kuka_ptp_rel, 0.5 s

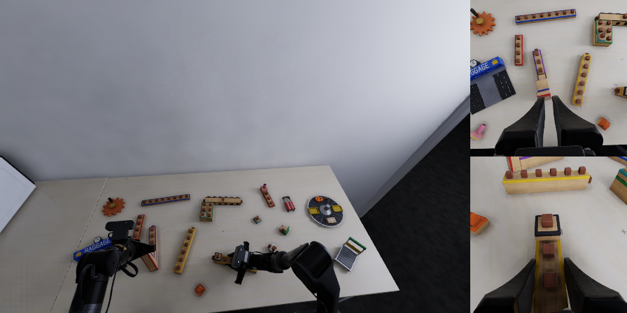R joints 36 114 -32 -46 -43 13, 231 0 27, 22 76 -61, 96 -28 -1, 31. L joints 3 55 -55 0 68 -1, 217 316 267, 49 5 -87, 7 -100 -1, 10. Camera -40 7 971, 69 -4 -72, -3 -100 2

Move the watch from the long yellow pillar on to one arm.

R: PTP_REL {A1 0.19, A2 -0.31, A3 0.19, A4 0.66, A5 -0.45, A6 -0.19}
R: GRIP(18.3)
L: PTP_REL {A1 -0.72, A2 1.21, A3 -0.34, A4 -0.85, A5 -0.21, A6 3.09}
L: GRIP(46.8)
